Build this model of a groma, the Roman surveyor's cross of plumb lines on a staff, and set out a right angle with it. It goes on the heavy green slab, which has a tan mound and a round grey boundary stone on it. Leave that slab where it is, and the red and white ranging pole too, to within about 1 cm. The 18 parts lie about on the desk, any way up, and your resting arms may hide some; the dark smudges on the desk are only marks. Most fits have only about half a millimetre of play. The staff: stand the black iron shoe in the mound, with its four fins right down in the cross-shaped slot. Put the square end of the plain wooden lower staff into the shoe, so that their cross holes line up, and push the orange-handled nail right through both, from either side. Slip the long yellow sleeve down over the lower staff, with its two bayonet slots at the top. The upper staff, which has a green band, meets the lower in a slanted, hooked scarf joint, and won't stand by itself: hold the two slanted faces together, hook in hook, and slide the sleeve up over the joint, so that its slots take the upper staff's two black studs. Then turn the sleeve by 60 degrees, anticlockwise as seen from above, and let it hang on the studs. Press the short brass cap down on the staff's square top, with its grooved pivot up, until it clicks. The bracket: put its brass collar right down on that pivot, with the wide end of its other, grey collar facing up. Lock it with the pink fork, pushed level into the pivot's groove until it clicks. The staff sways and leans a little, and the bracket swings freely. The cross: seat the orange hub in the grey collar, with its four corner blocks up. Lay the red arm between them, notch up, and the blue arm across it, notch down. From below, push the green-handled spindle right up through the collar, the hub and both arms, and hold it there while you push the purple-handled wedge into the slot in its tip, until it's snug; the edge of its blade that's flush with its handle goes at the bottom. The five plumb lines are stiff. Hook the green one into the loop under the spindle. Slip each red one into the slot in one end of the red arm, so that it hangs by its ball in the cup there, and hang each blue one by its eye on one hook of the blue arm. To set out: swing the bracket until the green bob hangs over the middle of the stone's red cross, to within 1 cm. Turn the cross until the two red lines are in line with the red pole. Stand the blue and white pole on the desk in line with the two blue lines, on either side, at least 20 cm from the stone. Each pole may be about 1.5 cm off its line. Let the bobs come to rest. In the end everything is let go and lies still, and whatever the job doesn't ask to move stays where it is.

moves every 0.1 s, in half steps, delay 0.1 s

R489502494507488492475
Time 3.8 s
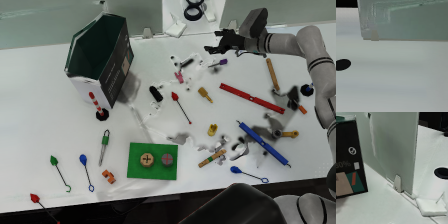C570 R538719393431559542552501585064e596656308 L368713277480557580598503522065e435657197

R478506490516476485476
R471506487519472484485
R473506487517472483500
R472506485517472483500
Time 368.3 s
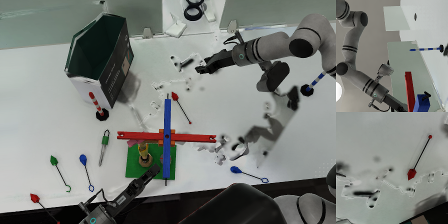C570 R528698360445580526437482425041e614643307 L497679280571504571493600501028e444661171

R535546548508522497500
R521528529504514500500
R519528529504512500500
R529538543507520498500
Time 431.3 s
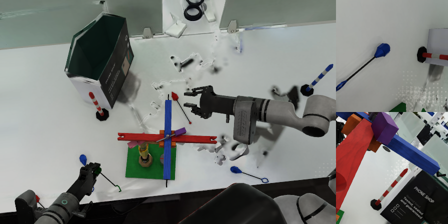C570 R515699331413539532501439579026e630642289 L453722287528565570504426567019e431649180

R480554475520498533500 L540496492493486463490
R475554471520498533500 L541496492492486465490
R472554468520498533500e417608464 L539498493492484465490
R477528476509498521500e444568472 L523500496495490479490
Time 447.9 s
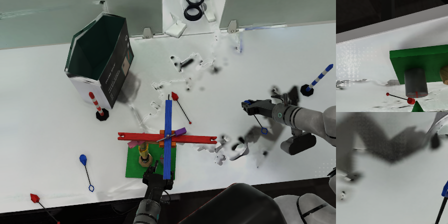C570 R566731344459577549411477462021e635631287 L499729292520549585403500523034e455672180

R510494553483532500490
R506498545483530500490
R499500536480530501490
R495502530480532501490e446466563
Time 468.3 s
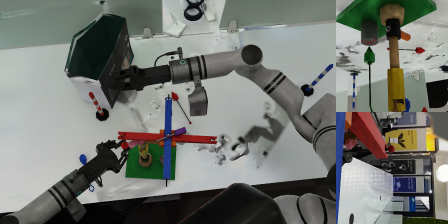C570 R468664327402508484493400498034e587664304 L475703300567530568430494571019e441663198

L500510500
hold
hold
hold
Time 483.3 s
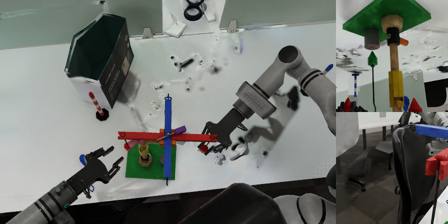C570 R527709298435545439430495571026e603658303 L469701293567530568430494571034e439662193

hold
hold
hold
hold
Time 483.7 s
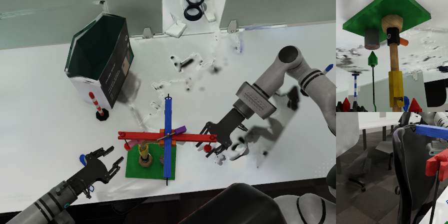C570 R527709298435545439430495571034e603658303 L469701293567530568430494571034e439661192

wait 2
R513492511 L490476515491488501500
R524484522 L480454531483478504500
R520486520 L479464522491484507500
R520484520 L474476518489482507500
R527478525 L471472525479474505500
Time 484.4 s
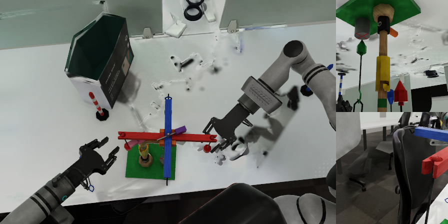C570 R530708300435545439430495571034e604656305 L466694298559535572423498564034e436658189

R518484520 L465474530482472508500
R505494508 L462486526486472510500e470452499
L462502520485472507500
L462508520484472509500
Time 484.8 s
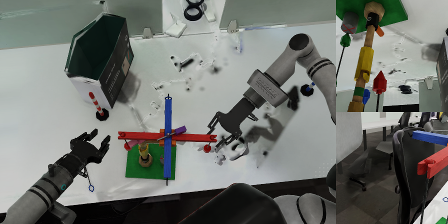C570 R533705303435545439430495571034e604654306 L459691303540549577410507543034e429647187

L460520515486472510500
L458524514489472511500e489476517
L459540506488470508500
L464546505490472509500
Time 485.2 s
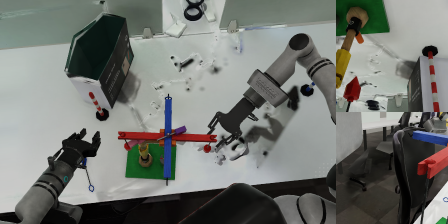C570 R534705303435545439430495571034e604654307 L451696306520560578402508519034e426641190

L471560498489474507500
L472562496492474505500
L482546495495480502500
L487548495496482500500
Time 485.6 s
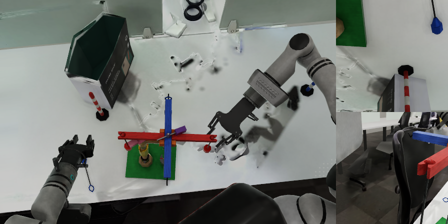C570 R534705304435545439430495571034e604654307 L443707305502566575400504499034e431651191

L479560492495480502500
L479566488493478502500
L483566489496480500500
L485568490496482500500
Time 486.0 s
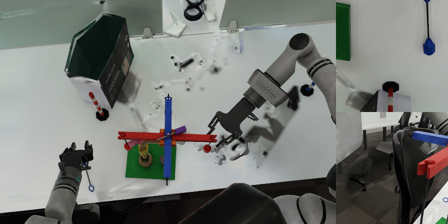C570 R534705304435545439430495571034e604654307 L439719303490568572401502484034e438661192

L487564489496482500500
L497538492498490499500
L498532495498492499500
L491534495499490502500
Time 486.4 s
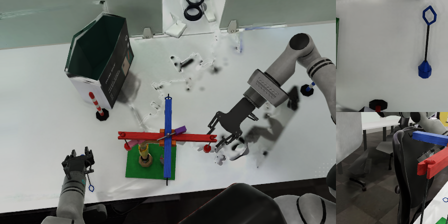C570 R534705304435545439430495571034e604654307 L436729301483570570403501475034e445667192

L496532494500492500500
L497526497498494499500
L497520497
L499516497500496500500
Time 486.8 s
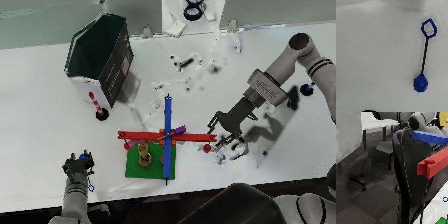C570 R534705304435545439430495571034e604654307 L434735300478570568405500469034e450671192

L496514499500494500500e521512501
L497516497
L499516497500496500500
L497516497
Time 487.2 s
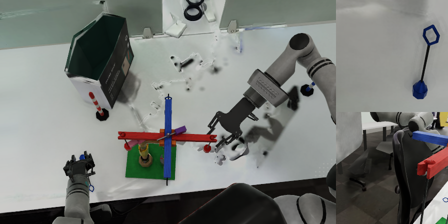C570 R534705304435545439430495571034e604654307 L433738300475570567406499466034e453672192

L502508501
hold
hold
hold
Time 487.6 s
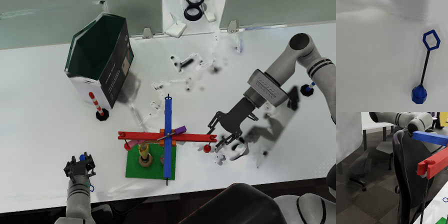C570 R534705304435545439430495571034e604654307 L433740299475570567406499466034e454673192

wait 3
L501520496
L503536493500498500500
L504540491
L505526498
L502518505
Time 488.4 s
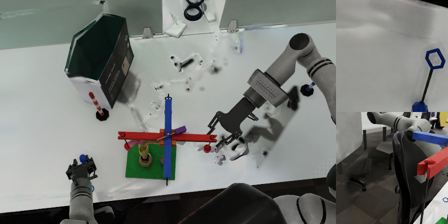C570 R534705304435545439430495571034e604654307 L433746298474570566407499464034e457675193

L500514511
L499510515
L497508514
L497508514
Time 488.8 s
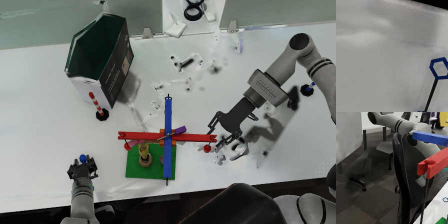C570 R534705304435545439430495571034e604654307 L433749299474571566407499464034e457675195

L500504511
L500502511501500503493e487494512
L498506510499500502493e486492514
L495502507499504504468
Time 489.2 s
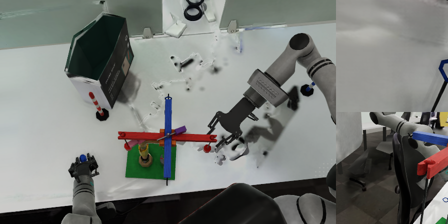C570 R534705304435545439430495571034e604654307 L433751301474570566407500463032e457675197

L497500503500500500471
L497498501500500500480
L498498499500500500480
L498498499500500500480
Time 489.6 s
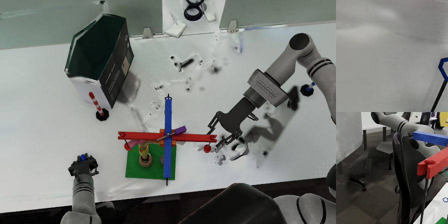C570 R534705304435545439430495571034e604654307 L433751302474570566407499464020e456674198

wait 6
L500462500
L500422500
L496426483499500485490
L492450460498500471490
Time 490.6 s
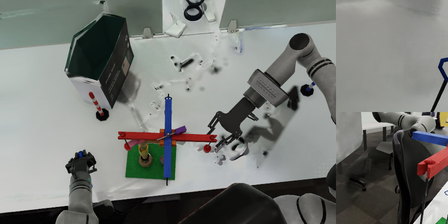C570 R534705304435545439430495571034e604654307 L433741302476571567407502464020e451671195

L488474453495500468490
L494490455496500466490
L503492458495498464490
L507492458493496463490
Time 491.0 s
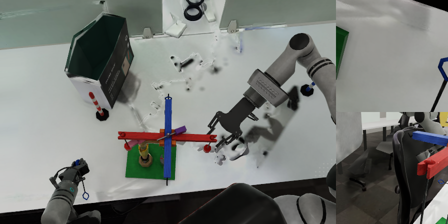C570 R534705304435545439430495571034e604654307 L434736293495576564410525465020e437660189

L519490462490496464490
L524490464488494465490
L536488467488494465490e494488493
L540486468486494465490e498496493
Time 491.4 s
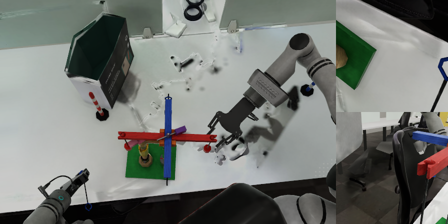C570 R534705304435545439430495571034e604654307 L440734285515580559420544460020e431651187

L544486468483494466490
L548484469482494468490
L550480476482492469490
L550480476480492469490
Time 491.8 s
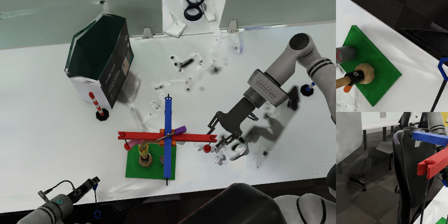C570 R534705304435545439430495571034e604654307 L449731279531580551433556452020e430650187

L551476479479494471490
L552476481476494472490
L553474484476494474490
L555474485474494473490
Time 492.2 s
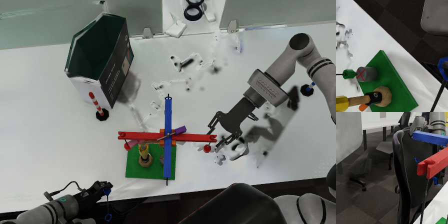C570 R534705304435545439430495571034e604654307 L462726273548579538451560437020e428647191

L555472485473494475490
L557472485472492477490
L557472485472494479490
L556472487471494480490
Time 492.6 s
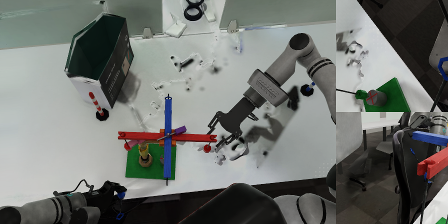C570 R534705304435545439430495571034e604654307 L473720270560576526466553422020e428646198

L556472489470492482490e506506534
L556472489468492482490e510508536
L556474489468494483490
L557472490469492486490
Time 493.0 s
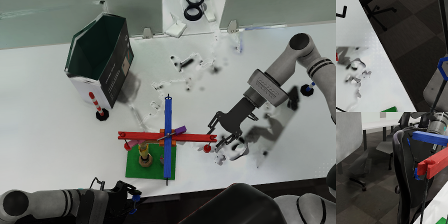C570 R534705304435545439430495571034e604654307 L484714267569571512478537410020e428646205

L559474486468492488490
L554478486469494491490
L535486492481498495490
L527490495484498496490
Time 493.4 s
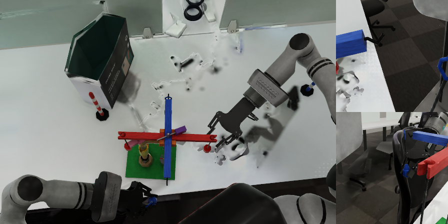C570 R534705304435545439430495571034e604654307 L495709264574567501486517402020e430645211

L529490492481494495490
L530488494482496495490
L526492495486498497490
L515496499493498497490
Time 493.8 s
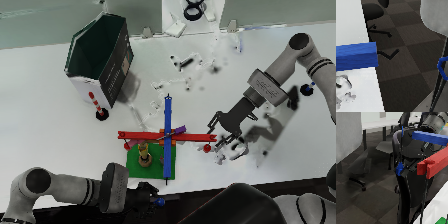C570 R534705304435545439430495571034e604654307 L500707263576565495490505401020e431644215

L509498504494498498490
L509498510494498500490
L511496511494500500490
L511496511494500498490
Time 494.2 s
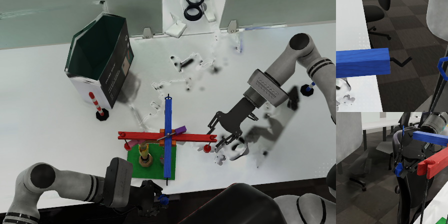C570 R534705304435545439430495571034e604654307 L502706263577564494491501400020e432644217

L514496509493498497490
L510498508494498498490
L505500504
hold
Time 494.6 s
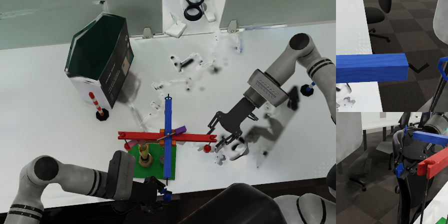C570 R534705304435545439430495571034e604654307 L504706265577563492492497400020e433644221

hold
hold
L501504492502510505490
L499506485505518508490
L499506485505520508490
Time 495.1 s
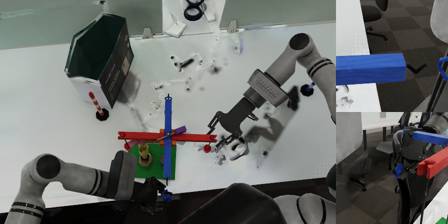C570 R534705304435545439430495571034e604654307 L504706265576564490490497401020e434644222

L500504496503514508490
L501502509502508505490
L499502515503506503490
L499502513501506503490
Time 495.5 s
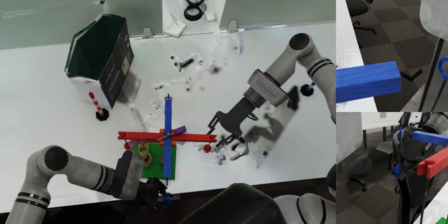C570 R534705304435545439430495571034e604654307 L504707264572568484479499402020e435642226

L500502506
hold
hold
hold
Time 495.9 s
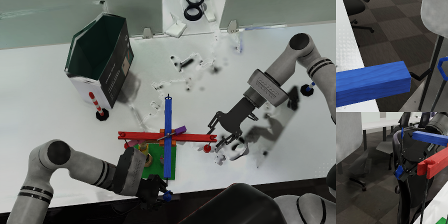C570 R534705304435545439430495571034e604654307 L504707265571569483477500403020e437642229

hold
L500502511
L499502521
L500498522
L503496520
L503498514
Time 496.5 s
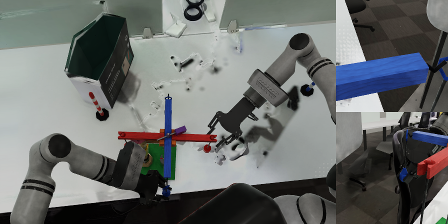C570 R534705304435545439430495571034e604654307 L503708269570569483477499403020e439641232

L503500510
L502502511
L503502510
L504506506
